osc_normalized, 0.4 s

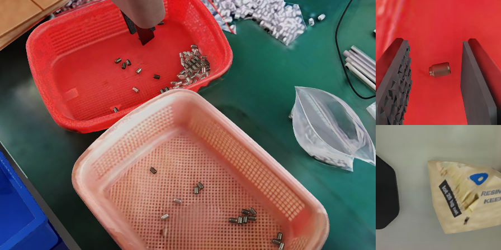R 421 -421 121, -2 -1 -100, -3 -100 1, 82. L 558 278 36, 16 0 -99, 0 -100 0, 23. Camera 293 -164 599, 32 38 -87, 77 -64 -1

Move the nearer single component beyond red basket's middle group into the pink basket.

[0.000, 0.000, 0.000, 0.000, 0.000, 0.000, -0.99, 0.001, 0.007, -0.018, -0.001, 0.000, 0.006, 0.56]
